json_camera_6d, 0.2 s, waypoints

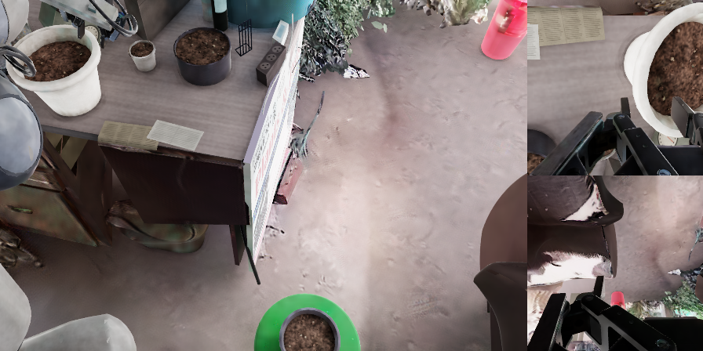R 508 192 509, 19 8 98, -92 -34 21, 88. L -362 -292 916, -33 44 83, -92 -36 -17, 46. Camera 1111, 0 -54 -84
{"right": {"position": [0.508, 0.192, 0.509], "rotation": [-0.349, 0.937, -0.011, -0.918, -0.339, 0.205], "gripper": 0.088}, "left": {"position": [-0.362, -0.292, 0.916], "rotation": [-0.221, 0.822, -0.525, -0.918, -0.357, -0.174], "gripper": 0.046}}

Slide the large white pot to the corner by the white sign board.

{"right": {"position": [0.508, 0.192, 0.509], "rotation": [-0.349, 0.937, -0.011, -0.918, -0.339, 0.205], "gripper": 0.088}, "left": {"position": [-0.369, -0.283, 0.934], "rotation": [-0.219, 0.823, -0.525, -0.919, -0.355, -0.173], "gripper": 0.046}}
